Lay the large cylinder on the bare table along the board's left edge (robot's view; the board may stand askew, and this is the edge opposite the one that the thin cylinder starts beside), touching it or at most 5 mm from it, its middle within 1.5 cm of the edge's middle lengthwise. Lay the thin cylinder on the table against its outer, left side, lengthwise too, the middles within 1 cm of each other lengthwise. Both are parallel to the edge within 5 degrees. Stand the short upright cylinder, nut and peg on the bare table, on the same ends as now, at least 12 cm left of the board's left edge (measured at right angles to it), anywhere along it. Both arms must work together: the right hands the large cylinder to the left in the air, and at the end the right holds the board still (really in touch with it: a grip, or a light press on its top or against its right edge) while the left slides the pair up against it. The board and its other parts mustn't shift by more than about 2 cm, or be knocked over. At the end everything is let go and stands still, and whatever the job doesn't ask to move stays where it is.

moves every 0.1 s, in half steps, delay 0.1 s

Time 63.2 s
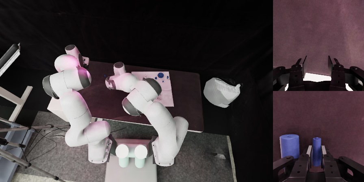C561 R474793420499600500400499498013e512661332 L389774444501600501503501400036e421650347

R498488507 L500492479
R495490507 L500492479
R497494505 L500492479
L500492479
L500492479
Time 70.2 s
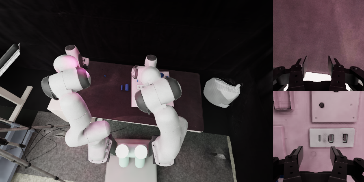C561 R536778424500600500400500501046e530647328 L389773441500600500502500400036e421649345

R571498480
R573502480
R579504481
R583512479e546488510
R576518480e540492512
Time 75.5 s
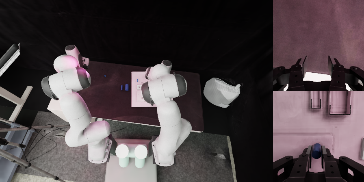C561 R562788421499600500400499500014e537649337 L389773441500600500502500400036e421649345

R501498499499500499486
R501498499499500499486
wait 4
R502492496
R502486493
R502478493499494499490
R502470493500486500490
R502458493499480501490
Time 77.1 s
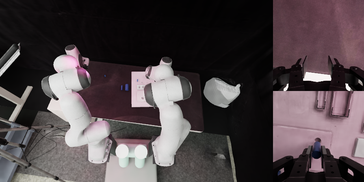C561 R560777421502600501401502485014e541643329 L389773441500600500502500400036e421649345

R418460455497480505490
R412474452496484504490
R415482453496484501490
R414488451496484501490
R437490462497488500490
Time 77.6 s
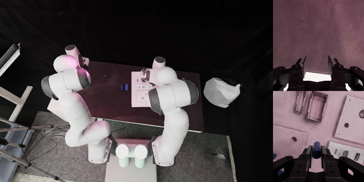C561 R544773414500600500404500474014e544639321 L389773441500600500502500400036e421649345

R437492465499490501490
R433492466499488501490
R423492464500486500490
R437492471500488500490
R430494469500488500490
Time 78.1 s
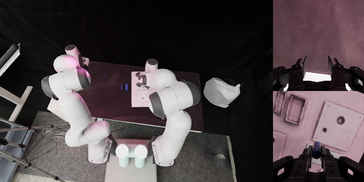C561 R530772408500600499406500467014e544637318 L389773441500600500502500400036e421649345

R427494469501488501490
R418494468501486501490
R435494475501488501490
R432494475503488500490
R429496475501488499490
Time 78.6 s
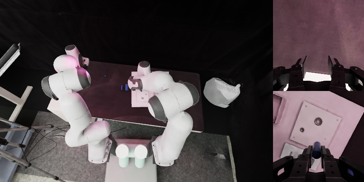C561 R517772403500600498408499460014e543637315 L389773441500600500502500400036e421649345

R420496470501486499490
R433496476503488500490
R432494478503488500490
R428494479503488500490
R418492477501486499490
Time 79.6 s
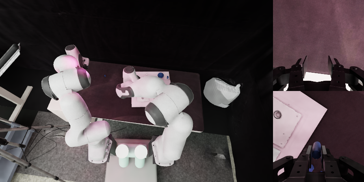C561 R490771391498600499416498446014e538637312 L389773441500600500502500400036e421649345

R427504487502490496490
R423508486499490496490e460516509
R413510484499488496490e455518510
R430510490499490496490
R431520492499488496490
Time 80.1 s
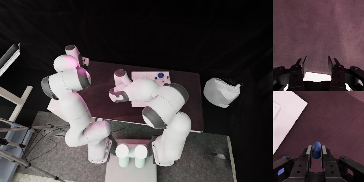C561 R475772386498600500420498439014e534639311 L389773441500600500502500400036e421649345

R434530492499488496490
R431534492499488496490
R445530498497492497490
R454536503499490499490
R463538506499490499490
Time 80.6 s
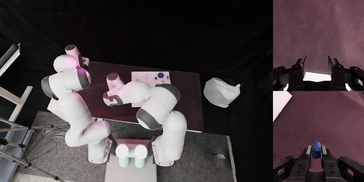C561 R466776382500600500425500434014e527641312 L389773441500600500502500400036e421649345

R467540508499488501490
R468538509499488501490
R472532511499490501490
R477528513500490503490
R479526513500490503490
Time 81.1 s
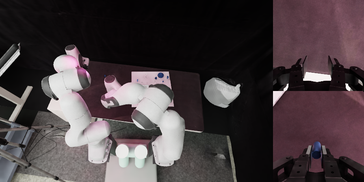C561 R464782381502600500428501430014e522644313 L389773441500600500502500400036e421649345

R482526513500488503490
R482526513498488504490
R482524513498488504490
R484520515498490504490
R484514515500494503490
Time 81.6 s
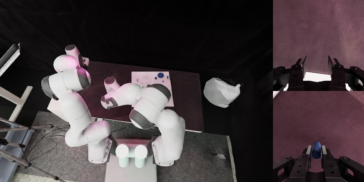C561 R463785381502600500432501427014e520646314 L389773441500600500502500400036e421649345

R484510515
R484506512
R484506512
R484506512
R484506512
R484506512
R485506510
R487506509
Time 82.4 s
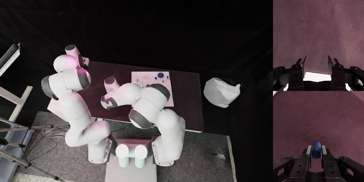C561 R462786381501600500433501426014e519646314 L389773441500600500502500400036e421649345

R491506508
R494504505
R496502504
R496502504
R496502504
R496502504
R496502504
R496502504
R497500503
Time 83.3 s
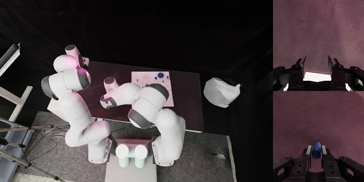C561 R461786382501600500433500426014e518647315 L389773441500600500502500400036e421649345

hold
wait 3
R500506500
R500512500
R501516501
R501518501
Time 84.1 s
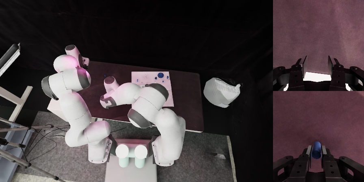C561 R461787382500600500433500426014e518648315 L389773441500600500502500400036e421649345

R501516501
R499512501
R499510501
R499508501
R499504501
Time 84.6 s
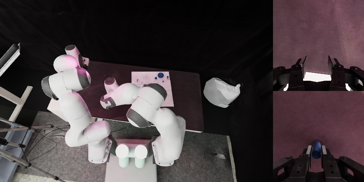C561 R461790382500600500433500426014e517649316 L389773441500600500502500400036e421649345

hold
R499500501500500500522
R499500501500500500522
R500500500500500500522
R500500500500500500514
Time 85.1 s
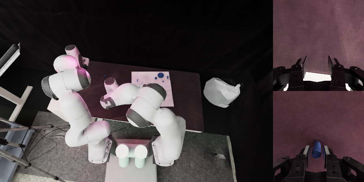C561 R461790382500600500433500426031e516649316 L389773441500600500502500400036e421649345

R500500500500500500505
hold
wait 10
R500482500500506500506
R500466500500512500506
R511442503500520500505
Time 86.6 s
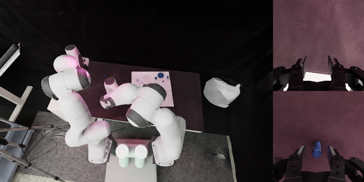C561 R461789383500600500433500426042e517648316 L389773441500600500502500400036e421649345

R525420507499524499500
R554424513497524497500
R578434519497522497500
R595452520499518496500
R607472518498518494500
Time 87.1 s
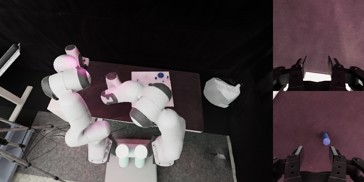C561 R466780389498600501424499435042e522645315 L389773441500600500502500400036e421649345

R611482516498516494500
R611486516498516494500
R586486506496510496500
R585486508497510497500
R586488509497510497500
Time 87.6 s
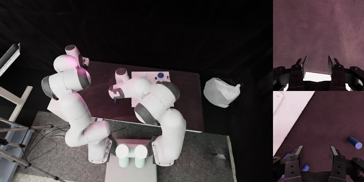C561 R482779396499600500418499443042e528643317 L389773441500600500502500400036e421649345

R596488514497510497500
R579490507497508497500
R583490509499508499500
R584490511499508499500
R594490515499510499500
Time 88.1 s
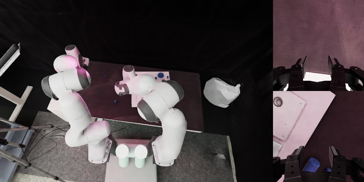C561 R495778402499600500414499450042e531642319 L389773441500600500502500400036e421649345

R575490509499508499500
R577490509499508499500
R579492510499510499500
R588492515499510499500
R570492507497508500500
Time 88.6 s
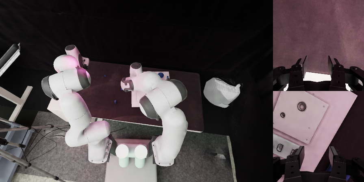C561 R508778408500600500410500456042e534641321 L389773441500600500502500400036e421649345

R575494509497508500500
R576494510497510500500
R586496515497512500500
R568496507497510500500
R569498511496510501500e525496510
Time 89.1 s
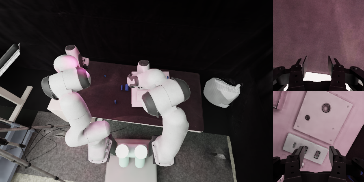C561 R523777414501600501408501462042e538641323 L389773441500600500502500400036e421649345

R571500514496512501500
R580500520496514501500
R560498516496510501500
R561500521496510501500
R564502524496510501500
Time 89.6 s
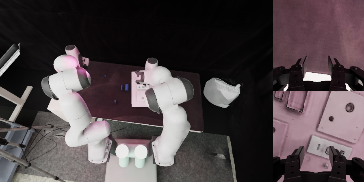C561 R536777419500600501405500469042e541642326 L389773441500600500502500400036e421649345

R573504528494512500500
R560504519494510500500
R565504522494510500500
R569502524494512500500
R579502529494514500500
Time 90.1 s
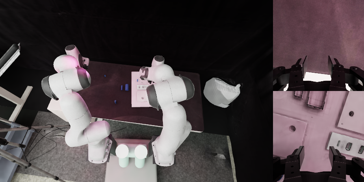C561 R548777424499600502403500475042e542643330 L389773441500600500502500400036e421649345

R562502522493510498500
R567508524493510498500
R566514527494512500500
R575518530494514500500
R576530529494516500500
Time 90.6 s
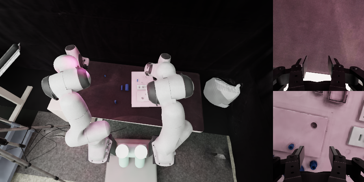C561 R561778430499600502401500483042e543646336 L389773441500600500502500400036e421649345

R569536527494516500500
R554540522494514500500
R529530514494508500500
R515532511494508500500
R507530507496510501500
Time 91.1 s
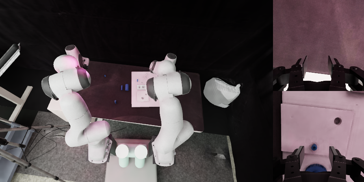C561 R572784434500600501400501491042e543652343 L389773441500600500502500400036e421649345

R505528506496512501500
R508526503496512501500
R508522503496514501500
R505520503497518500500
R503518503497518500500
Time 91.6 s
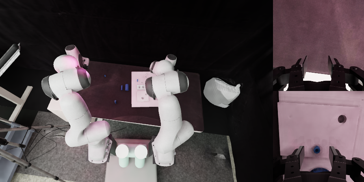C561 R573789435500600500400500496042e542655347 L389773441500600500502500400036e421649345

R500518500497522500500
R499518501497524500500
R500512500497520500500
R501506501499514499500e504504504
R501502501500510500500
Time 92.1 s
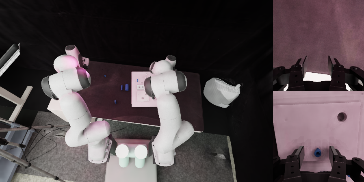C561 R573792435500600499400500505042e542657348 L389773441500600500502500400036e421649345

R501498501500506500500
R501496501
R500494500
R500494500
R500494500
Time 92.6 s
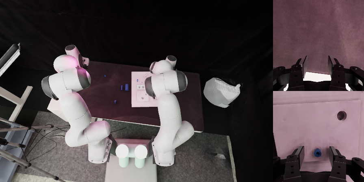C561 R573792436499600500400499506042e542657349 L389773441500600500502500400036e421649345

R501494499
R501494499
R501494499
R501494499
R501494499
R501494499
R501494499
R503494497
R502496496
R500496497
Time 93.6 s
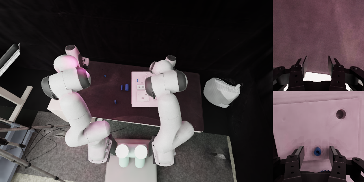C561 R573792436500600500400500508042e542657349 L389773441500600500502500400036e421649345

R500496497
R500496497500500500460
R500496497499500501460
R500496497499500501461
R500496497499500501470
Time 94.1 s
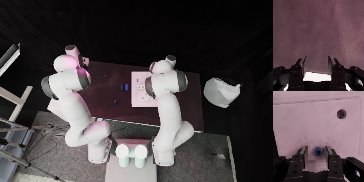C561 R574792436500600500400500508021e542657349 L389773441500600500502500400036e421649345

R499496496499500501479
R502498496500500500488
R502498496500500500489
R502498496500500500489
R502498496500500500489
R502498496
R502498496
R502498496
R502498496
R500492492
R501486489
R501476489500492500490
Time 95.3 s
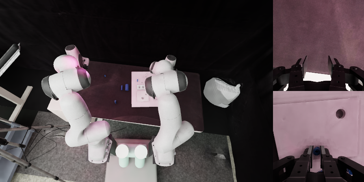C561 R573791436500600500400500508011e543656348 L389773441500600500502500400036e421649345

R499470490497486500490
R499460490497482500490
R499454490499478501490
R481444485499474501490
R463436479497474503490
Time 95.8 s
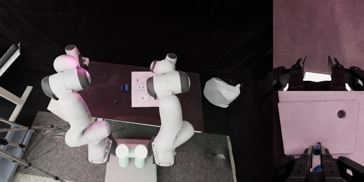C561 R574785436501600501400501500011e544653345 L389773441500600500502500400036e421649345

R432444469497474503490
R411454464497476503490
R409470461497480503490
R405484456496482501490
R408492456496486501490
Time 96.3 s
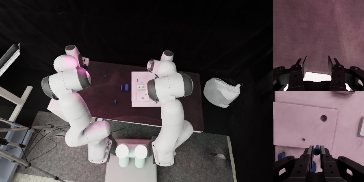C561 R561776433500600501401500486011e544647337 L389773441500600500502500400036e421649345

R406496458497486500490
R428498467497490500490
R427498469500490500490
R424500471500488500490
R413500468500488500490
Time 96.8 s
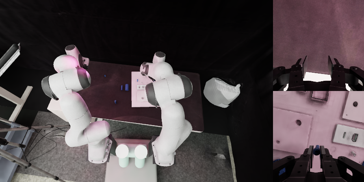C561 R546775428500600499402500479011e541645332 L389773441500600500502500400036e421649345

R426502474500490500490
R422502473500490500490
R421502474503488500490
R411502472503488500490
R428502476503490500490
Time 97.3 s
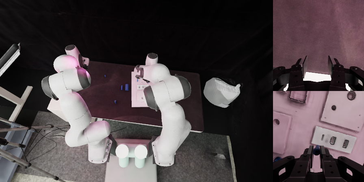C561 R532775424500600499404500472011e539644329 L389773441500600500502500400036e421649345

R424502474500490500490
R421504474500488500490
R411504472500488500490
R428504476500490500490
R422502476501490499490
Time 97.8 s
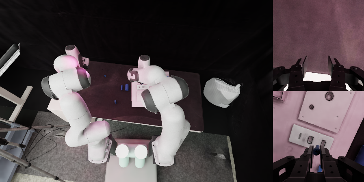C561 R517775419500600498406499465011e536643326 L389773441500600500502500400036e421649345

R421502477501488499490
R409500476503488500490
R425502481501490501490
R422502484501490501490
R417502485501490499490
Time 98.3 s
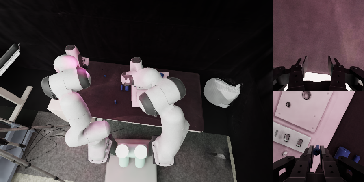C561 R504775414500600499409499459011e533643324 L389773441500600500502500400036e421649345

R407502483501488499490
R423504488501490499490e480510504
R419506487500490497490e476512506
R419508487500488497490
R410510486499488499490
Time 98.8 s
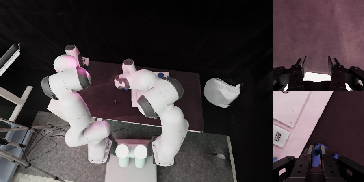C561 R489774410499600500412499452011e531644323 L389773441500600500502500400036e421649345

R427512490499490499490
R423516488497490497490
R417520488498490494490
R406522485498488494490
R420520488498490494490
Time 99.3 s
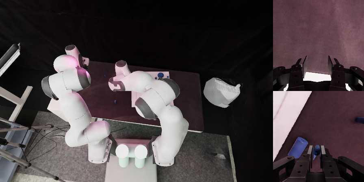C561 R476774407498600500416499446011e527645322 L389773441500600500502500400036e421649345

R419532487499488496490
R421542487497488497490
R423546488496488496490
R438542494497490497490
R449546497497490497490
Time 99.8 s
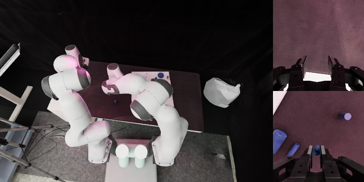C561 R463777403499600500420499440011e521649323 L389773441500600500502500400036e421649345

R459550499497490497490
R463550501497490497490
R466548501499490499490
R467544502500490500490
R471540504499488501490
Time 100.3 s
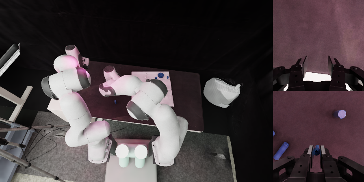C561 R459783402501600500422500437011e517652325 L389773441500600500502500400036e421649345

R476538506499488501490
R478536506499488501490
R480536507500488503490
R480536507500488503490
R481532506500490503490
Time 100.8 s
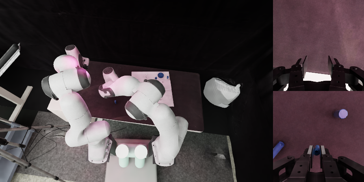C561 R458786401502600500426501433011e515654326 L389773441500600500502500400036e421649345

R483526507497492503490
R483522507497494503490
R483518507498496504490
R483518505
R483518505
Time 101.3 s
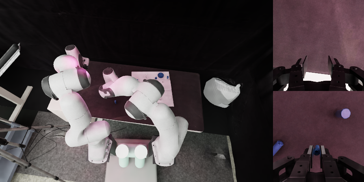C561 R458788402502600500427501432011e515655326 L389773441500600500502500400036e421649345

R481518503
R483518505
R483518505
R483518505
R483518505
R483518505
R484518503
R489514502
R493508501
